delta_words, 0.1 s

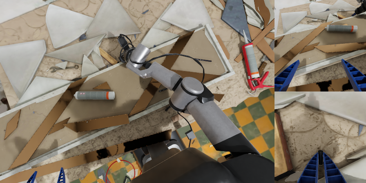R -78 770 335, -30 82 49, 86 0 52, 11. L -363 520 -286, -11 58 81, 99 1 13, 102. Camera 795, 0 100 10, 100 0 0

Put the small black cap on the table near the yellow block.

R left 1 down 5 near 1 tipaway 0 close 11
